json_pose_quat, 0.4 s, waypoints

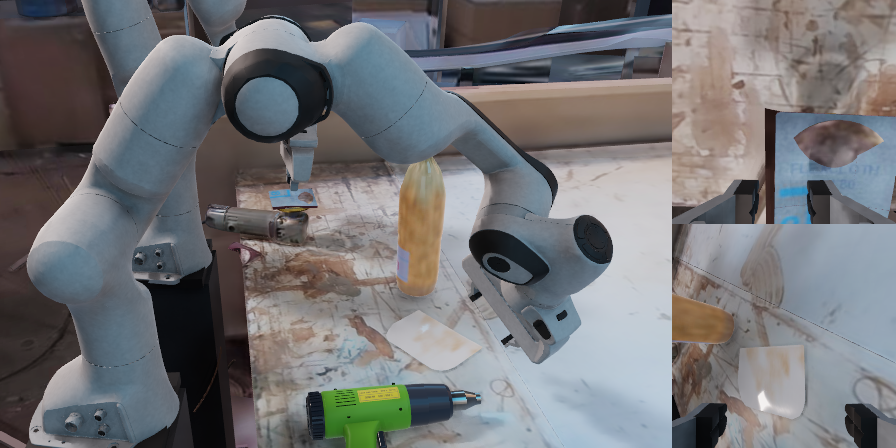R 587 -151 122, -25 52 -82, 51 -65 -56, 77. L 251 375 133, -11 -6 -99, 17 -98 4, 30. Camera 283 -1026 781, 4 88 -48, 100 -5 0
{"right": {"position": [0.587, -0.151, 0.122], "rotation": [0.298, -0.907, -0.296, 0.041], "gripper": 0.077}, "left": {"position": [0.251, 0.375, 0.133], "rotation": [0.027, 0.994, 0.085, -0.060], "gripper": 0.030}}

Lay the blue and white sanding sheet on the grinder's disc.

{"right": {"gripper": 0.078}, "left": {"position": [0.249, 0.379, 0.132], "rotation": [0.019, 0.994, 0.086, -0.058]}}
